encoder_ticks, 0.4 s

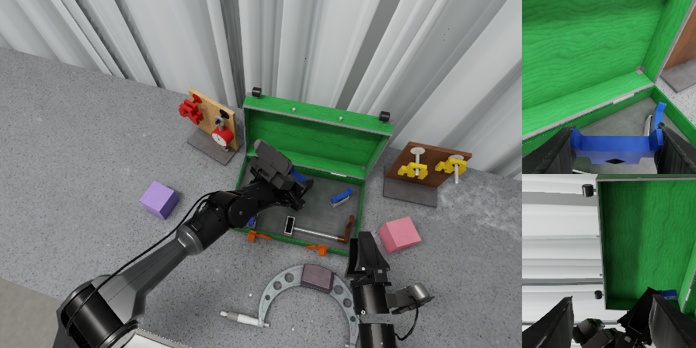R joints 34 78 -38 32 -40 69, 372 -117 198, 94 33 5, 4 2 -100, 52. L joints -27 112 -92 -35 17 23, 498 29 139, 70 -53 -48, -50 -84 20, 55. Camera 156 12 807, 43 13 -89, 29 -96 0
2430,2934,1621,2411,1588,2829,52,1738,3323,1001,1645,2242,2308,55

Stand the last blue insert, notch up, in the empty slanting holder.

2431,2934,1622,2412,1587,2829,52,1780,3388,972,1602,2314,2551,40
